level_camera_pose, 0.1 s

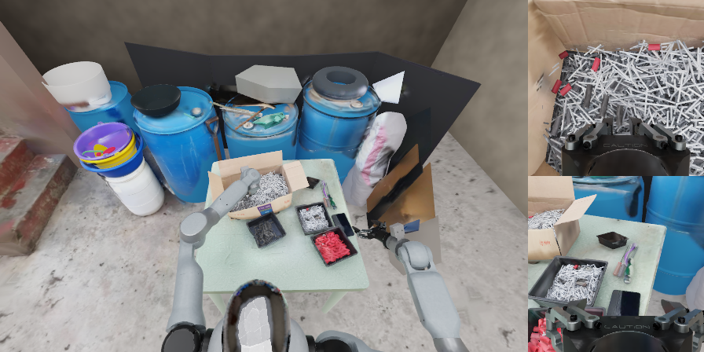R 461 992 571, -25 58 77, 94 -3 33, 101. L -100 1107 811, -12 94 32, 94 0 35, 22. Camera 1184, 0 75 66, 100 0 0
R615748393475558577594497533101 L475777453488594532594500535022

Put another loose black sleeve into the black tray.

L475778453488594532594500535023
